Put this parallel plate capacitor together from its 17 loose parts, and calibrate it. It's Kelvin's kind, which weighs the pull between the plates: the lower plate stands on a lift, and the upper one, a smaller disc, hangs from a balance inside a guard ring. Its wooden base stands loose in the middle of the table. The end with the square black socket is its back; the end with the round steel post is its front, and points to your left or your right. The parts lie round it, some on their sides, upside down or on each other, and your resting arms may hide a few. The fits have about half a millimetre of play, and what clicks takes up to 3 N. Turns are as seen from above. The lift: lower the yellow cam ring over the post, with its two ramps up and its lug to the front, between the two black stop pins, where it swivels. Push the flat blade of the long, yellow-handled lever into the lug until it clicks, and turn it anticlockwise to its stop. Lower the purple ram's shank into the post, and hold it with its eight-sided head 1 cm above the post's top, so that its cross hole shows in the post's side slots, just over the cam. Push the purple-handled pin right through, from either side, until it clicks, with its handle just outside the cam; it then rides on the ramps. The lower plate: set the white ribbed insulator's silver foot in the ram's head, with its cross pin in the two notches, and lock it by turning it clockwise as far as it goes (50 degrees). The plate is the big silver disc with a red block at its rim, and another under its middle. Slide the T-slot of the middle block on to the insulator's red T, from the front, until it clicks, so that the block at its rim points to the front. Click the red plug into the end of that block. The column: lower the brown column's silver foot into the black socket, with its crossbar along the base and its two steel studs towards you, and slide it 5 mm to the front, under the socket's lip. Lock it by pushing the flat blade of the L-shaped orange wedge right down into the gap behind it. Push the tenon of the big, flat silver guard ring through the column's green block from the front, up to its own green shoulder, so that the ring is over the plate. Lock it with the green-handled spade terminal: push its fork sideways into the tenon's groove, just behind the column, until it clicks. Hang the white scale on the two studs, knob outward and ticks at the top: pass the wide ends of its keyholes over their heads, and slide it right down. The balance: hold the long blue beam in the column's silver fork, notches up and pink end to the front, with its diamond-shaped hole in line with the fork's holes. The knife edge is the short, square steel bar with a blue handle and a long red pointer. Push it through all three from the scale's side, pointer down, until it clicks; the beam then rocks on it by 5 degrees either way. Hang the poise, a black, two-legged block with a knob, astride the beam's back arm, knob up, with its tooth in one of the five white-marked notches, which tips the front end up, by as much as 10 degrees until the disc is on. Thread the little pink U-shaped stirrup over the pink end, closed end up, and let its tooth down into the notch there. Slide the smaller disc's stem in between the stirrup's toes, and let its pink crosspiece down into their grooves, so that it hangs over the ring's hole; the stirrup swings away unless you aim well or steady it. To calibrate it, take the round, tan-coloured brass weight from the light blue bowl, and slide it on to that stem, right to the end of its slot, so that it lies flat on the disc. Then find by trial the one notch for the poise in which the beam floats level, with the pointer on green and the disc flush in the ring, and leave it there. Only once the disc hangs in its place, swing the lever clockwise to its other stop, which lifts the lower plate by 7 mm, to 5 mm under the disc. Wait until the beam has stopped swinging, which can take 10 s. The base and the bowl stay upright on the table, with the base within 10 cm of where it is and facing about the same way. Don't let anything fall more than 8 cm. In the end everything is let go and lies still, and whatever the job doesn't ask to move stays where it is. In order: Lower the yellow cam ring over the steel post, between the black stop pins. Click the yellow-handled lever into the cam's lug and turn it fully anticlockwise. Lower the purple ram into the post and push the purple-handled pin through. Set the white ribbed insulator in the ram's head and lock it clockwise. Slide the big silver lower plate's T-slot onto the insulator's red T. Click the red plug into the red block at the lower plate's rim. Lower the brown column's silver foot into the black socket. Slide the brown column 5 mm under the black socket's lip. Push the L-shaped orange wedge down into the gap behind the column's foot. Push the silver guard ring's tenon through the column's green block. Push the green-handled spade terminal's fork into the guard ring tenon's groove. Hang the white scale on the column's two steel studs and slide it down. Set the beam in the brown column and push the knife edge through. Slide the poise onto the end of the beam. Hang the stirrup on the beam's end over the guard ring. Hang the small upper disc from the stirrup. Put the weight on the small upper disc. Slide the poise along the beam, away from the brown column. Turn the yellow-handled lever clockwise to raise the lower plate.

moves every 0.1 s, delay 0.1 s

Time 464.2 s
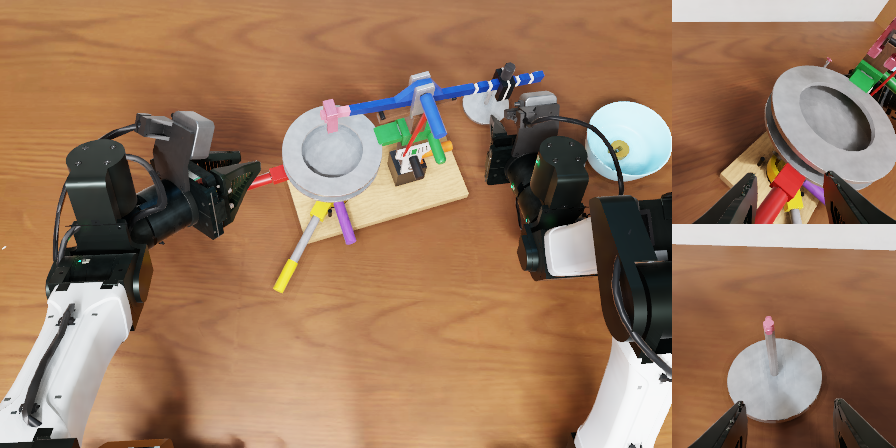C570 R558709370489536593599501511038 L473675336569537563572464441031

R493508497498498499500 L500497502
R493508497498498499500 L500497501
R495507498 L500497502
R497506498 L500496502
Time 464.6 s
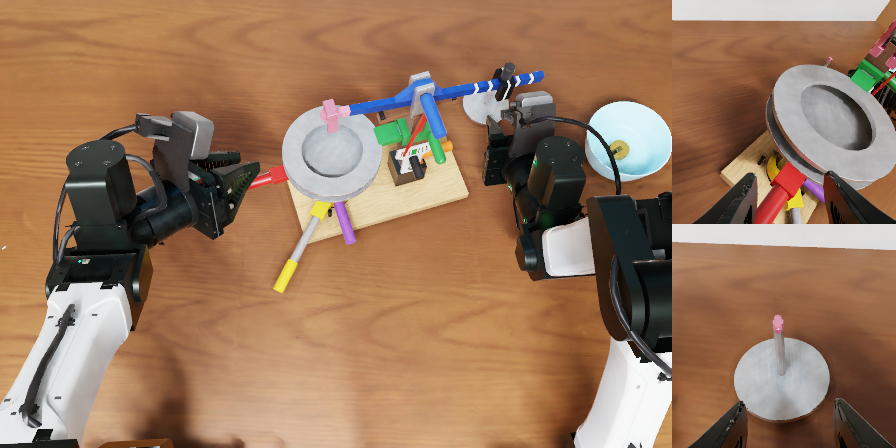C570 R556710369488537592599501513038 L473675336569537563573464442031

R499504499 L500496502
R499502499 L500497501
hold
hold
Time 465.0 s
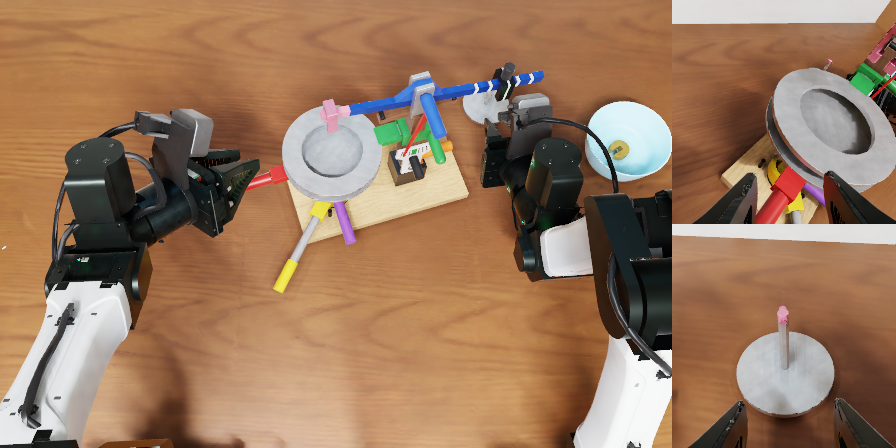C570 R556711369487538592599500513038 L472674337569536563573464442031

hold
R499503505
R498505511
R497506518
R496507521
R497507520
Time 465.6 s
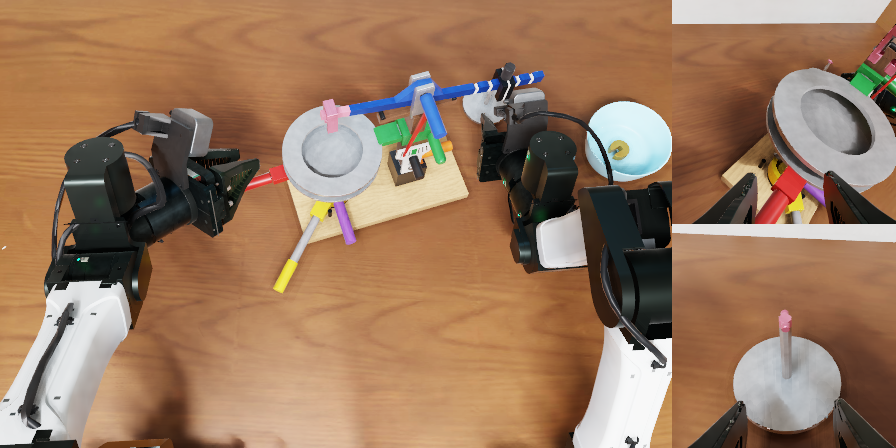C570 R555713374487538592599500514038 L472674337569536563573464442031

R497507518
R498506516
R499504514
R500503510
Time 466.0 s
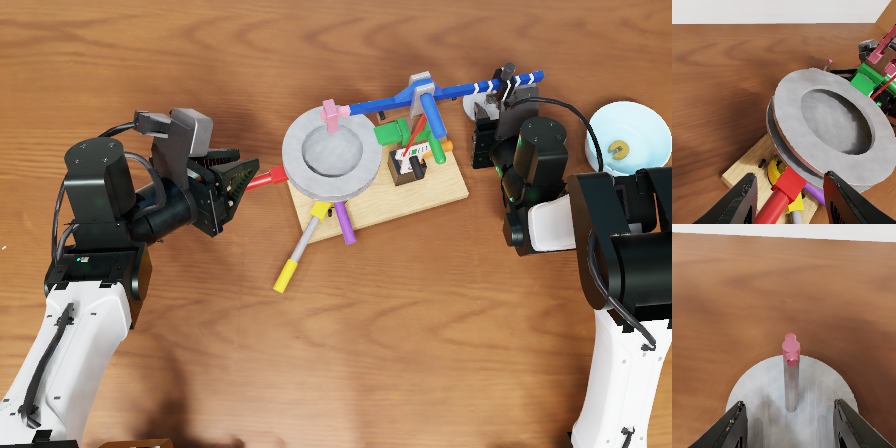C570 R554716380486538592599500515038 L472674337569536563573464442031

R501502508
R501501505
R502501503
R502500502
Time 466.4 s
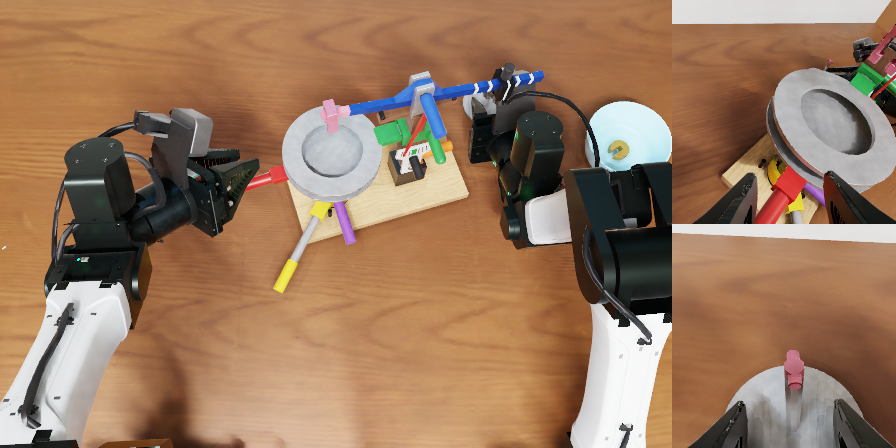C570 R553716381486538592599500515038 L472674337569536563573464442031

R502500502
R502500502
R502500502
R502501501
R502501500
